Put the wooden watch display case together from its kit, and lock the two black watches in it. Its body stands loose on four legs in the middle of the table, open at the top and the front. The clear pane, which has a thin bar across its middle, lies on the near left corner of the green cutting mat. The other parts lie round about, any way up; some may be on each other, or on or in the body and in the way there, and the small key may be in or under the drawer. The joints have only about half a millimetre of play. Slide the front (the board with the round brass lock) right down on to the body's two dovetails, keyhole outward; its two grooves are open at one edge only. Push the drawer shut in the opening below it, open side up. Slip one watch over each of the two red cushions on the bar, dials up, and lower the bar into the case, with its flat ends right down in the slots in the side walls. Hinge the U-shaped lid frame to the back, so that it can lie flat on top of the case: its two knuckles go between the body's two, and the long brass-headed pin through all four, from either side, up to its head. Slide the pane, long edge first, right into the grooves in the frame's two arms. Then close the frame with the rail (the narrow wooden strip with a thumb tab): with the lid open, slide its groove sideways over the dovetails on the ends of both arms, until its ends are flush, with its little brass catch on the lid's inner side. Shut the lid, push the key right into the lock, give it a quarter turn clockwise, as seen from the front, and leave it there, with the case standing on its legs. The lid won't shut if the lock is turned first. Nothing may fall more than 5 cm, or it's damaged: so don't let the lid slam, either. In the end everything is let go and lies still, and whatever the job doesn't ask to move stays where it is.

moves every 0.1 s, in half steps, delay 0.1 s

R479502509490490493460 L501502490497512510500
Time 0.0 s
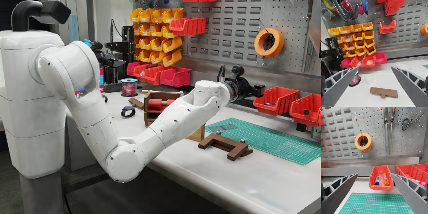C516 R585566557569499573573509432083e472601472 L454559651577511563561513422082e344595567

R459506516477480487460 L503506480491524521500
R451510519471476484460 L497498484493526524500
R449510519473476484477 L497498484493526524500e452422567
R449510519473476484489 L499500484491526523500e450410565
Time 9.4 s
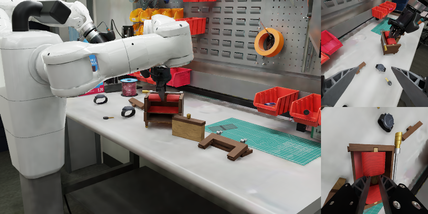C516 R505589591506594533515466593016e508523489 L456564630565574482473500404082e345501595

R500480504e494472500
R502480502
R500482502
R500484504
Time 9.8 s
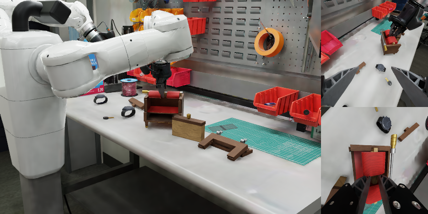C516 R505586591506594533515466593016e508519489 L456564630565574482473500404082e345501595

R500482504
R500480504
R500480502e492474498
R498480502e492472498
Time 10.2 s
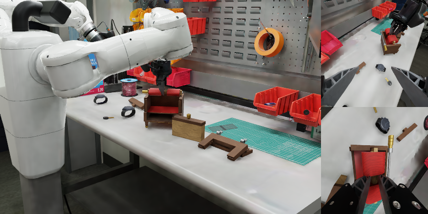C516 R505583591505594533515466593016e507518489 L456564630565574482473500404082e345501595

R504480502
R500482502
R500490502
R500494502
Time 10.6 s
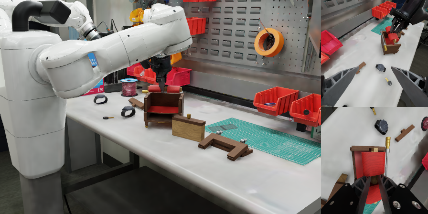C516 R505580591506594533515466593016e506514489 L456564630565574482473500404082e345501595

hold
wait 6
R473490490500506500490 L500506504512506503500
R449482477500512500490 L499510510524512505500
R449482479500508500490 L500506506520512503500
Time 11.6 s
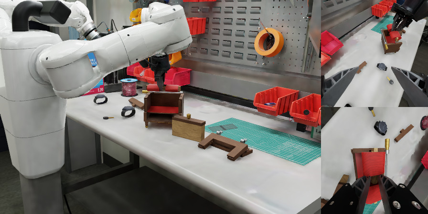C516 R502578590507594533519466592016e506513488 L456564631563576485471506405082e345501595

R453482477500510500490 L500506506520512503500
R446478473500514500490 L501508510526514504500
R451480479500510498490e488468493 L502506506520512503500
R451480479500510498490e486464495 L504506506520512503500
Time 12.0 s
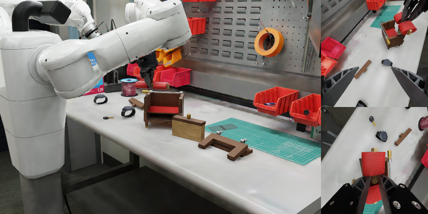C516 R491574585509594532526466590016e505509487 L456566633560579492462520410082e346499594

R448480473500514498490 L505506510526512502500
R455484479500510498490 L504504506522510503500
R478492493 L508502508524512503500
R496498498e492480494 L513502513530516504500
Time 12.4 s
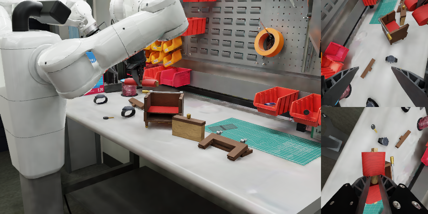C516 R482571581512594531533467588016e502504487 L457567635559581502455534417082e346497593

Re492478492 L517500513534518504500
R506500500 L517500513534518502500
L519498513534518502500
L521498515534518502500
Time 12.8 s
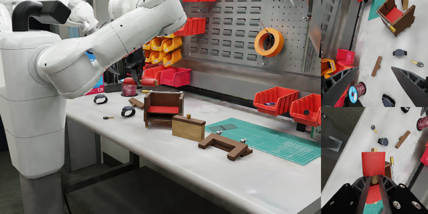C516 R482571581513594531533466588016e501501486 L461566640558580517444554437082e348494592

L525496515534518502500
Re492484494 L527498514532516502500
Re492482494 L529498512532518502500
R504498500 L531500512534518500500e512498505
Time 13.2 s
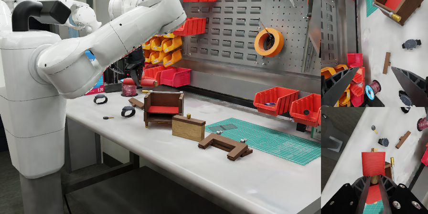C516 R481571581512594531533467588016e500500486 L466565643560575528438566457082e350492591

L535502512534518500500e514502507
L537504508530520500500
L540506506530520498500
L540512506530522498500
